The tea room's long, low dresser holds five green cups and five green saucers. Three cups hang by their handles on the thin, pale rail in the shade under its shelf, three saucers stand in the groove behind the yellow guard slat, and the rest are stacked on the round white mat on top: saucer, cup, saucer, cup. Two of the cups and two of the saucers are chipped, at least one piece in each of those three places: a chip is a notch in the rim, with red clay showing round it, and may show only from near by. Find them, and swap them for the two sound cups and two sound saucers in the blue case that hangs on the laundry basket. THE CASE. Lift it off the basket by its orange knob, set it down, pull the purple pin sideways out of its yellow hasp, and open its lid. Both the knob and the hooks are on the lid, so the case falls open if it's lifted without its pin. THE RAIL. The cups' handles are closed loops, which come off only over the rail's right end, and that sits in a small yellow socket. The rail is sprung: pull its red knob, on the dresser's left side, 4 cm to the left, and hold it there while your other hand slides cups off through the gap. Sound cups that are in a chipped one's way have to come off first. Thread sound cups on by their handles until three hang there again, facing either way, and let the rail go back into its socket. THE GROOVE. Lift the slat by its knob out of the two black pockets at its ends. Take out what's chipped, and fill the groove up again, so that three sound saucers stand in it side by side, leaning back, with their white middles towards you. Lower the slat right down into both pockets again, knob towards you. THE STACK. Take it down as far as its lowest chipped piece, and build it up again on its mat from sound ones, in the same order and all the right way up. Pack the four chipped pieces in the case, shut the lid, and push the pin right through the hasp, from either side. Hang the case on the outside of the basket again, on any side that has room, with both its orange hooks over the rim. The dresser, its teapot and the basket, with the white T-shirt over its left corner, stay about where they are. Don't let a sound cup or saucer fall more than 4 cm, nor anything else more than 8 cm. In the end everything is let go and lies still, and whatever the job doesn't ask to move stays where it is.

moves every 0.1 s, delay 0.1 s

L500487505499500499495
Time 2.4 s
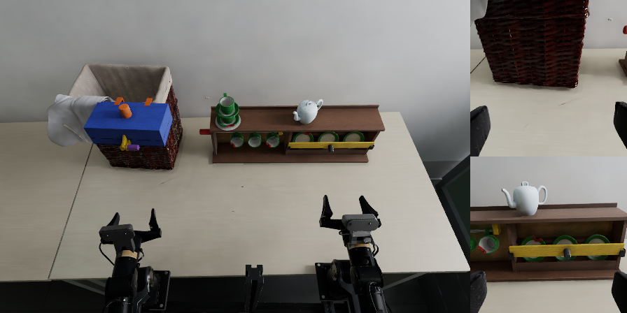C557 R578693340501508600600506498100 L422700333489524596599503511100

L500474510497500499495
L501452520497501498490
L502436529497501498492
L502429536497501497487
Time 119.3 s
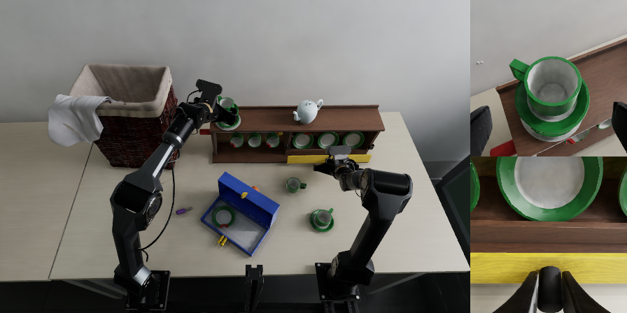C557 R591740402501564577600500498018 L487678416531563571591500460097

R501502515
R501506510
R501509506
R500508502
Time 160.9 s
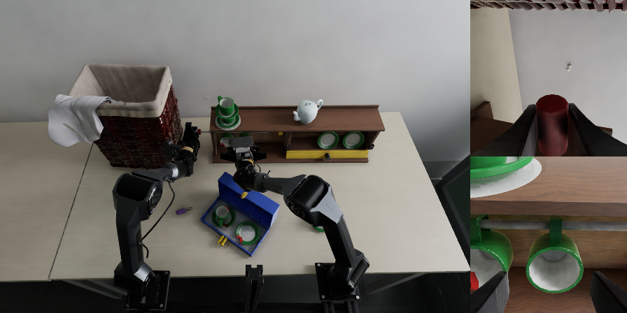C557 R505719410501540591600502498065 L458713423505530595502405530023

L487500500500497501490
L488500500500497501490
L487500500500496500490
L487500500500496500490
L488500500500497501490
R502503504501499500500 L488500500500497501490
R503506509502499499500 L487500500500496500490
R502507513 L488500500500497501490
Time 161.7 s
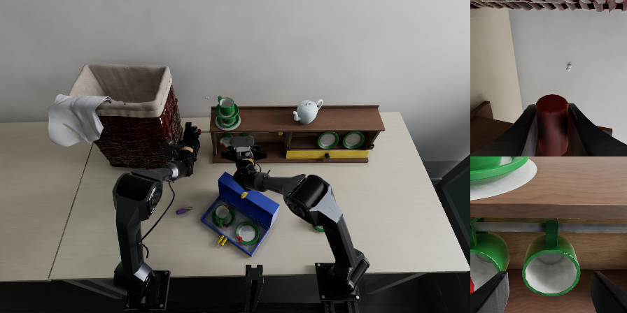C557 R506719411502540592600501497065 L458713423505530595502405530023

R500507515 L487500500500497501490
R498505515 L487500500500496500490
R497504515 L488500500500496500490
R496504513 L488500500500497501490
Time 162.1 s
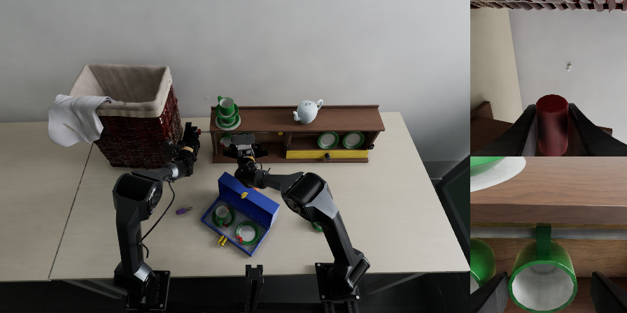C557 R508722416503539592600500496065 L458713423505530595502405530023

R496505512 L488500500500497501490
R495503507 L487500500500496500490
R495502503 L487500500500496500490
R495500500500497500492 L488500500500497501490
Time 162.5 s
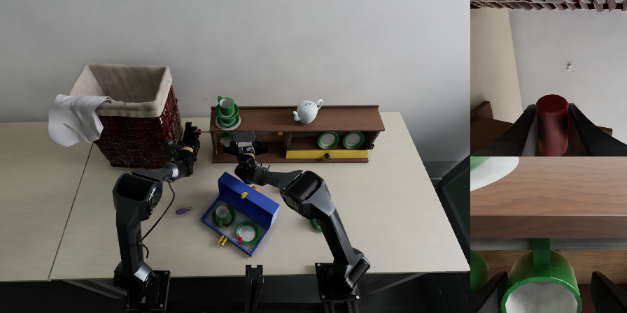C557 R508723419503539592600501496065 L458713423505530595502405530023

R495500500500497500492 L488500500500497501490
R495500500500498500485 L487500500500497500490
R496501500500498500485 L488500500500497500490
R497500500500498500485 L488500500500496500490
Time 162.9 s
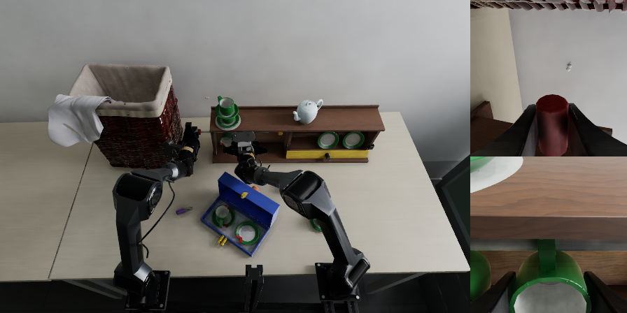C557 R508723419503538592600501497052 L458713423505530595502405530023

R497500500500498500492 L487500500500496500490
R498501499500499500492 L487500500500497501490
R500501499500500500492 L488500500500497501490
L487500500500496500490
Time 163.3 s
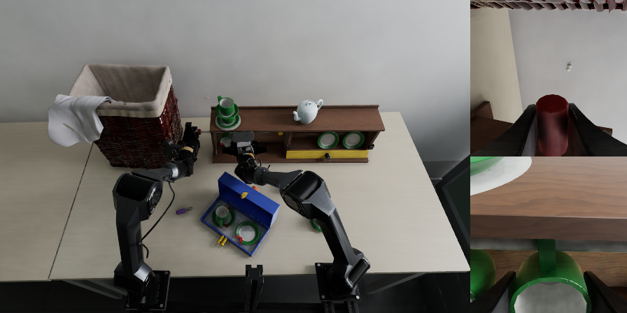C557 R507723419501538592600501499052 L458713423505530595502405530023

R501500500 L487500500500496500490
R500500500 L488500500500497501490
R500500499 L488500500500497501490
L487500500500496500490
L488500500500497501490
L488500500500497501490
L487500500500496500490
L487500500500496500490
L488500500500497501490
L488500500500497501490
L487500500500496500490
R504496499 L487500500500496500490
R508492497 L488500500500497501490
R519493496 L488500500500497501490
R530494497 L487500500500496500490
R537495500 L487500500500496500490
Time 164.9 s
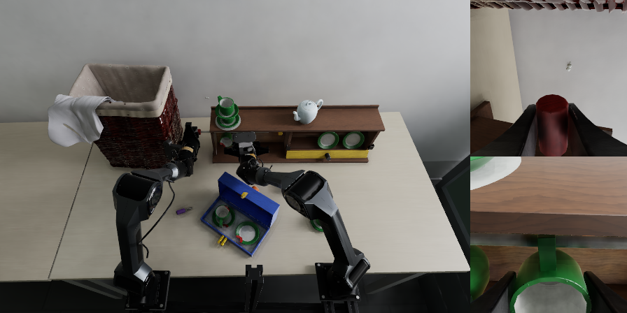C557 R510723418502539592600500498052 L458713423505530595502405530023

R539496501 L488500500500497501490
R538496500 L488500500500497501490
R537496500 L487500500500496500490
R532496500 L487500500500496500490
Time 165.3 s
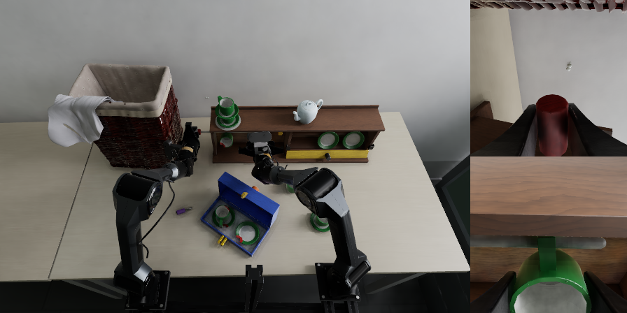C557 R524723418503539592600499497052 L458713423505530595502405530023

R527495500 L488500500500497501490
R522495498 L488500500500497501490
R518496498 L487500500500496500490
R509496490 L487500500500496500490
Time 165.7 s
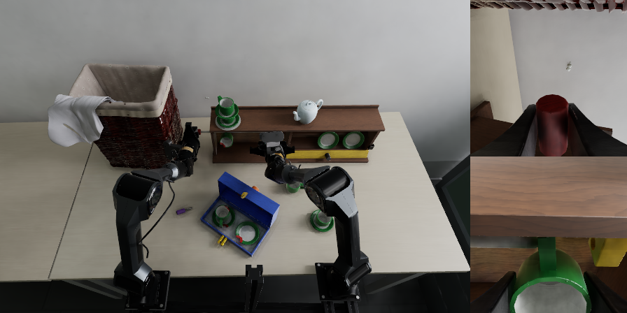C557 R533723418503539592600500497052 L458713423505530595502405530023

R501496483 L488500500500497501490
R497496471500498500490 L488500500500497501490
R496495464 L488500500500497500490
R505495464495492495490 L487500500500496500490
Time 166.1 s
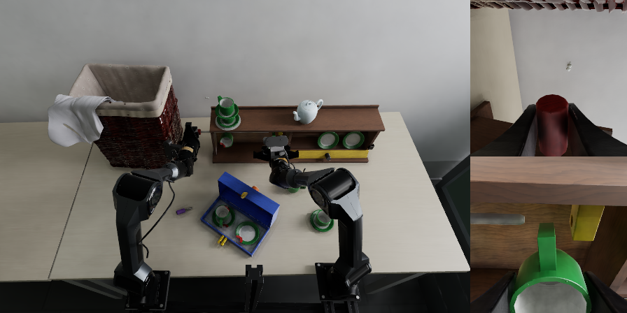C557 R535723411502541591600499498052 L458713423505530595502405530023

R514495467489486490490 L487500500500496500490
R528497469483479484490 L488500500500497501490
R538501468480475480490 L488500500500497501490
R548505467478472477490 L487500500500496500490
